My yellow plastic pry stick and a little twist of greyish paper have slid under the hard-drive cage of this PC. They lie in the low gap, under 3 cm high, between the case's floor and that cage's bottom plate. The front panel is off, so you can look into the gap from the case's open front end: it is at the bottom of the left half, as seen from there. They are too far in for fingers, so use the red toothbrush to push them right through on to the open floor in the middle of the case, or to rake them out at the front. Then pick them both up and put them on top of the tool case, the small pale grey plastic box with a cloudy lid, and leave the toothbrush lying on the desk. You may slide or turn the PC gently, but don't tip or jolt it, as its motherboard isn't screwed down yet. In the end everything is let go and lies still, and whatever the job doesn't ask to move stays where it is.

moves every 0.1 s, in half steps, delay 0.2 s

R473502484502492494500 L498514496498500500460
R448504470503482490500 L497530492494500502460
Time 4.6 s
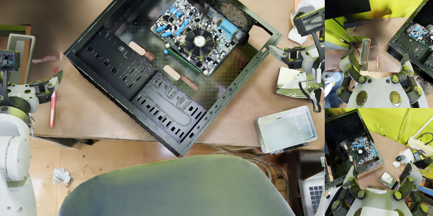C580 R571709332467557575591499541121e584704212 L425706309498558581600503500121e434702187

R433508460503478488500 L497540490492500501460
R435508459503478486500 L497538490492500501460
R431508458503478488500 L497538488492500501460
R435506459503478488500 L497538490494500502465
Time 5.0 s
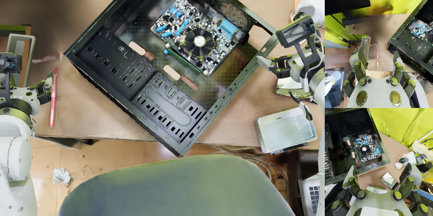C580 R562710327463558573586492551121e584704208 L425711308498561579600503500070e434701185

R433506458503478488500 L497540490494500502481
R433506458503478488500 L497540488492500501492
R435506459503476488500 L497538488492500501500
R437506461503476486500 L497538490492500501500
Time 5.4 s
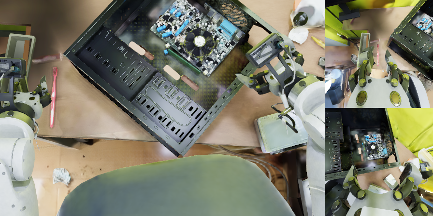C580 R549711319458560568576483563121e584704203 L424718306497564577600504500029e434701183

R435508461503478486500 L497540490492502501500
R433506458503478488500 L499538490494502502500
R433506456503478488500 L497538488494500502500
R435506459503478486500 L497540488492500501500
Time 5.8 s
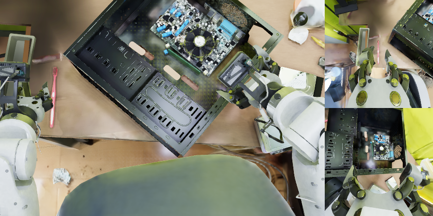C580 R536712311453562562564475573121e585703201 L423725304497568573600505500028e433701182

R435506459503476486500 L497538488492500501500
R435504461503476488500 L497538490492500501500
R435504461503478488500 L497538488492500501500
R435504461503478488500 L497538488494500502500
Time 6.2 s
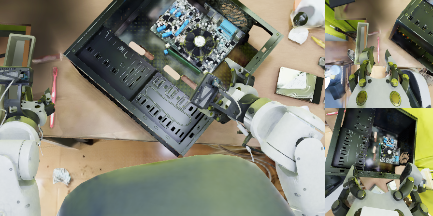C580 R523714303450566556549468581121e585703201 L423732302496571570600506500028e433701181

R433502460505476488500e512500529 L497538490494500502500
R435500463505476486500e511500535 L497540488492500501500
R439502463505478486500 L497538488492500501500
R435502463505478488500 L497536490494500502500
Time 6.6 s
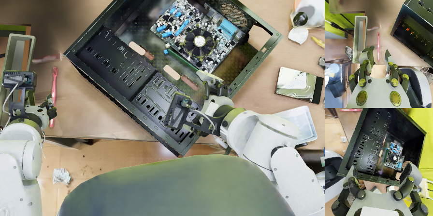C580 R511715295448569550533463587121e585703204 L422739300495574567600507500028e433701181

R433502460503478488500 L497538490494500502500
R433502462503478488500e486506545 L497538488492500501500
R431502462505478488500e486504549 L497540488492500501500
R435506463505476486500 L497538490492500501500
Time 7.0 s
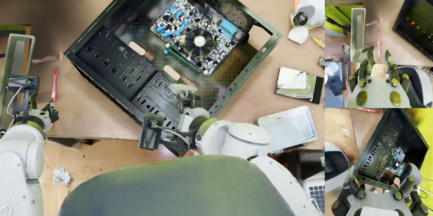C580 R498716287448573544516458589121e583704210 L421746298494577563600507500028e433701181

R437506465503478488500 L497536490494500502500
R436510467505478488500 L497538490494500502500
R434516467509476487500e478498548 L497542488492500501500
R448516472507480489500e488496549 L497534490492500501500
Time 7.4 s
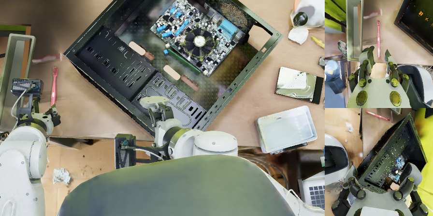C580 R486718280449577538498455589121e578705218 L420754296494580560600508499028e433701181

R458526479509480487500 L495536492494500502500
R454538478513478483500 L495544490492500501500
R463528481509482489500 L497534490492500501500
R469536485509482491500e499492536 L497532492494500502500
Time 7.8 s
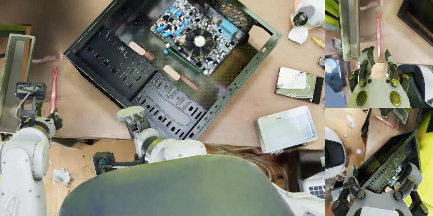C580 R476723274451580535480450585121e574705226 L420761294493583555600509499028e433701182

R469552491515480485500e500488544 L495540490494500502500
R482546495513486487500 L497534490494500502500
R486548497513486489500 L498514496
R486562499517484487500
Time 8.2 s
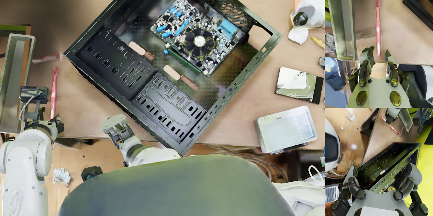C580 R469731271453581536465446577121e572704231 L419769292493586551600509499028e432701183

R492560497515486487500
R492560497515486487500
R490566501517482485500e495488534
R492562499513484487500e493490532
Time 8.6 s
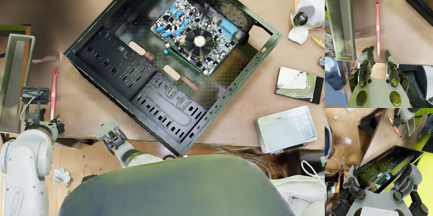C580 R466742271455580540454441567121e572703235 L419770292492586551600510499028e432701183

R492558505517486487500
R488560503517486487500
R488558497515486489500
R492530499508492495500
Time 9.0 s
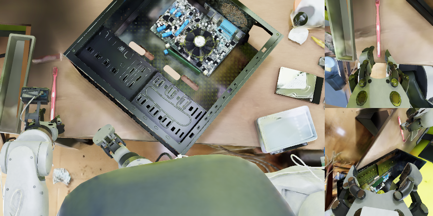C580 R465754271458579544442439554121e571701239 L419770292492586551600510499028e432701183

R494524500506492495500
R490524501508492495500
R492528499506492495500
R492522499506494496500
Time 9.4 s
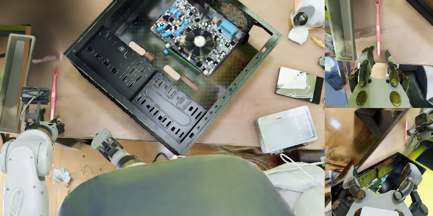C580 R463761271459578547435439546121e568701241 L419770292492586551600510499028e432701183

R494516502506496496500
R494516500504496496500
R494512500
R496512500504496498500
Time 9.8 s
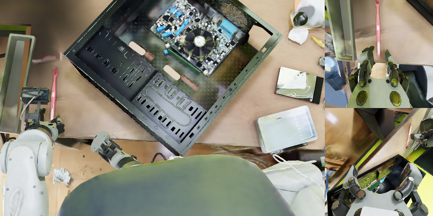C580 R463766271460578549432439541121e566701242 L419770292492586551600510499028e432701183

R494512500504496498500
R496510500
R496502502
hold
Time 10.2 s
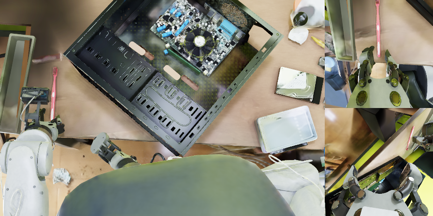C580 R462769271460577550430439538121e565701242 L419770292492586551600510499028e432701183

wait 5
L498510502
L494520502
L496516500
L496514500
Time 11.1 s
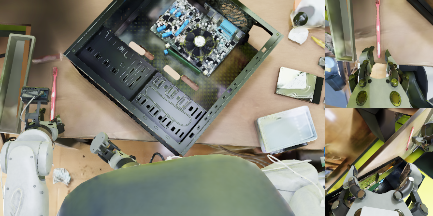C580 R462769271460577550430439538121e564701242 L419771292492586551600510499028e432701183

L498514502
L498516500
L500510500
L500510500
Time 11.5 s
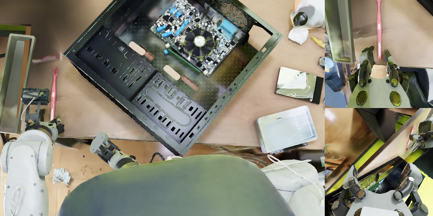C580 R462769271460577550430439538121e564701242 L418774292492586551600510499028e432701184

L500512500
L502512498
L502506498
hold
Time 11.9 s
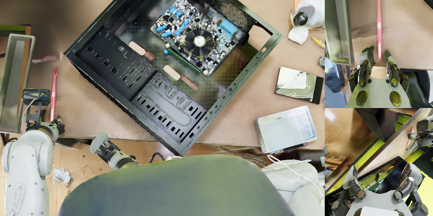C580 R462769271460577550430439538121e564701242 L417776292492586551600510499028e432701185

hold
hold
L502502498500500500472
L502502498500500500472
L500500498500500500484
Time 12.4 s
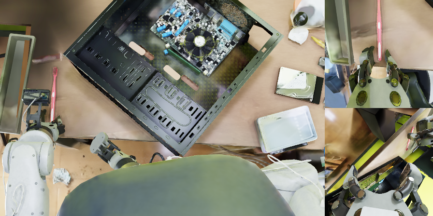C580 R462769271460577550430439538121e564701242 L417777292492586551599510499022e432701185

L500500500500500498492
L500500500500500498492
L500500500500500500492
L480488500498514506492
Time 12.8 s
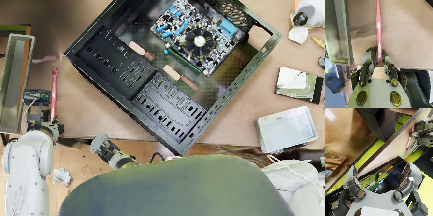C580 R462769271460577550430439538121e564701242 L418777292492586551600510499009e431701185

L458474499497528512492
L456472494501532514492
L473480488503532510492
L490492477501534508492
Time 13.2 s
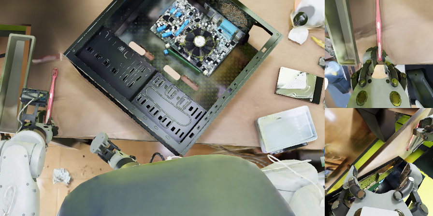C580 R462769271460577550430439538121e564701242 L413774291495586551598514485009e426700184

L496494478503532508492
L499494488504520506492
L497496492501522508492
L498492498503530510492
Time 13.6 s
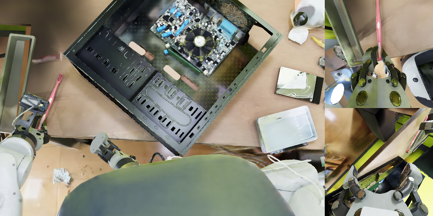C580 R462769271460577550430439538121e564701242 L411772288501585553591520465009e418696180

L496492502507534513492
L500494506507534511492
L503498508505530510492
L503498514507526511492
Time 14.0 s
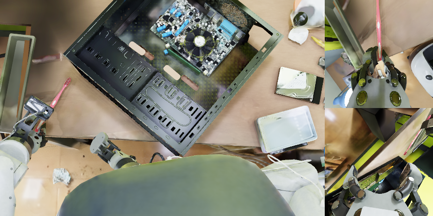C580 R462769271460577550430439538121e564701242 L411771288507583555581528448009e412693179

L507496515507522507492
L501498508502512504492
L500498504
L498496504
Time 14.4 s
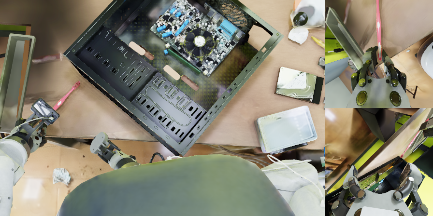C580 R462769271460577550430439538121e564701242 L412771289512582557569534436009e407691180

L498496502
L498498502
L500498504
L500498504
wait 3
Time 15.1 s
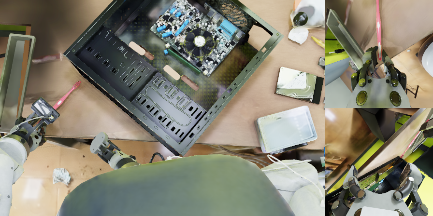C580 R462769271460577550430439538121e564701242 L412771290512582556568535436009e407691182

L518498522502500500492
L537496543504500502492
L548496554502500502492
L546498552498500502492
L540498549
L538496545502502500492
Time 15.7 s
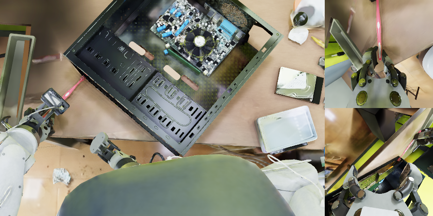C580 R462769271460577550430439538121e564701242 L418771297510582556568536436009e410694187

L531498539
L527498534502502502492
L522498528
L520498524504502502492
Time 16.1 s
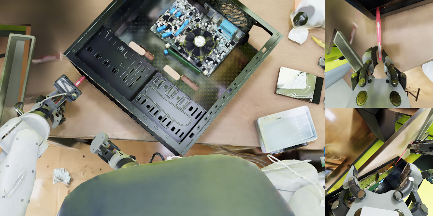C580 R462769271460577550430439538121e564701242 L425771305510582556566537435009e414697194

L513500517504502504492
L509500511506504504492
L503500510507508507492
L499500508507514509492
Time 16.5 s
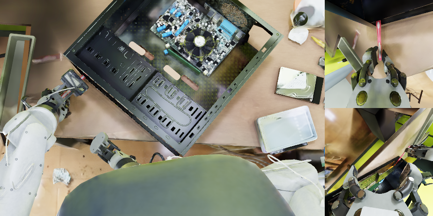C580 R462769271460577550430439538121e564701242 L428770310509581558564540435009e415697198

L495500508509516509492
L493500509511518509492
L493502507511516511492
L493500507511516511492
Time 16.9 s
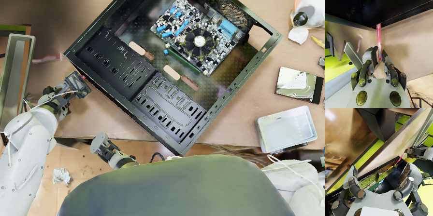C580 R462769271460577550430439538121e564701242 L428770311510577563555548432009e412696198

L496500506511516507492
L492500503509514507492
L490502501507514507492
L490500503510516505492
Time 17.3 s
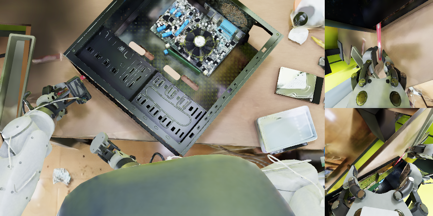C580 R462769271460577550430439538121e564701242 L427770313513573567543557430009e408694198

L488500503508514505492
L486502501506514504492
L488500501504514502492
L484500499504514502492
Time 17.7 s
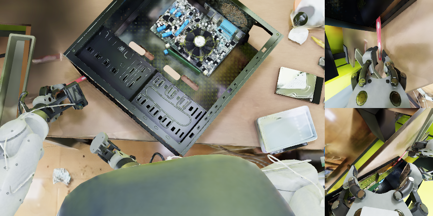C580 R462769271460577550430439538121e564701242 L425770313518569570534562429009e405692199

L486498499504514502492
L484500497502514502492
L490500499500508502492
L494500502
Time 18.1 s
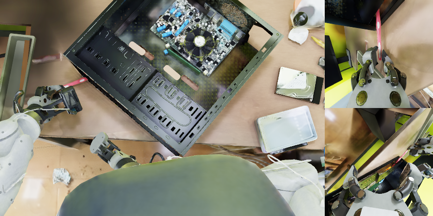C580 R462769271460577550430439538121e564701242 L423770313525568569525564428009e402690200

hold
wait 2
L508500505500494498492
L515502509500488498492
L525500514500492498492
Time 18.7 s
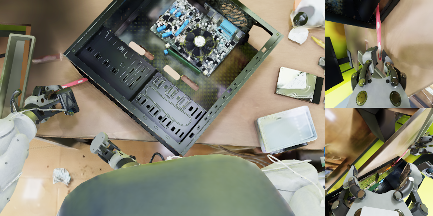C580 R462769271460577550430439538121e564701242 L422770313525568569524564427009e401689201

L525498516
L525496518502506500492
L527500518502510500492
L529500516500514500492
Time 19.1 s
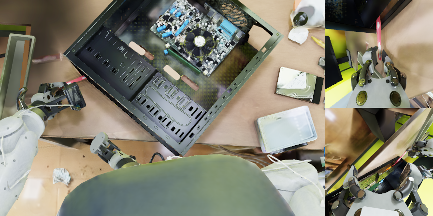C580 R462769271460577550430439538121e564701242 L426770316523568569526564428009e404691202

L529498516500516500492
L523498516502516500492
L519500512502514500492
L515500507500514500492
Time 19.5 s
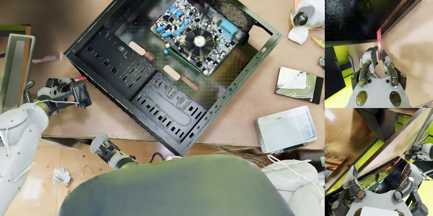C580 R462769271460577550430439538121e564701242 L431770319530568567519565426009e404690207

L513498507500516500492
L507498507500518500492
L502500504500520500492
L498500504498518500492
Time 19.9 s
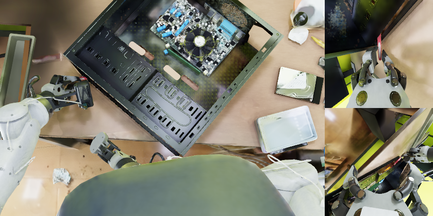C580 R462769271460577550430439538121e564701242 L435770320538568563510565425009e404689211

L496500506498518500492
L488498501498518500492
L480498498496516502492
L475500492496516502492
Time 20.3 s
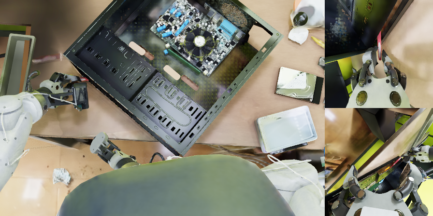C580 R462769271460577550430439538121e564701242 L435771320547568556500564423009e403686217

L477500488496516502492
L475500484496514502492
L479498484496514502492
L481500484496514502492
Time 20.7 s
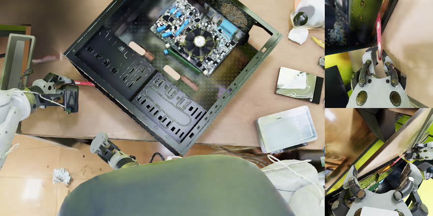C580 R462769271460577550430439538121e564701242 L431771318553570548490561421009e401683221

L481500482496512502492
L482500480496512502492
L484500479496512500492
L486498479498512500492
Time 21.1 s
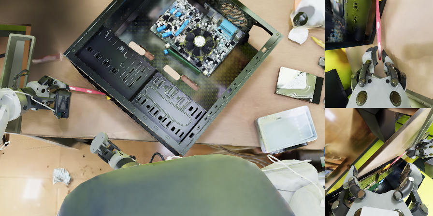C580 R462769271460577550430439538121e564701242 L428771314556572540482558421009e399681223

L484498477498510502492
L484498473498510502492
L486496471498510500492
L471496482496494502492
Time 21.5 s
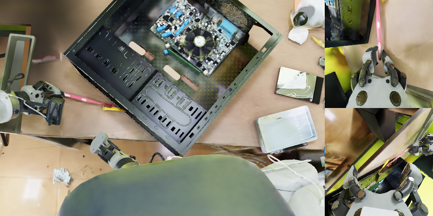C580 R462769271460577550430439538121e564701242 L425771309559573534476556421009e397679223

L456496492494480504492
L454494496496474502492
L460494497496476500492
L474496496496484500492
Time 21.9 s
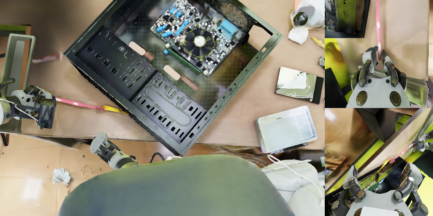C580 R462769271460577550430439538121e564701242 L418770306555575535480553418009e394678219

L480496502498486500492
L482498505498484500492
L482500503496484500492
L488498501498490500492
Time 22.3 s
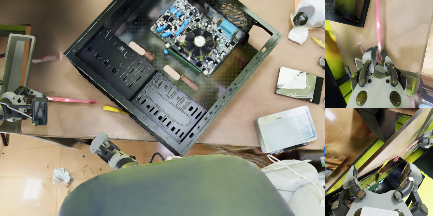C580 R462769271460577550430439538121e564701242 L412769306550577540490551415009e392677216

L492498505498490500492
L489500507498486500492
L491498511498486500492
L495498510498488498492
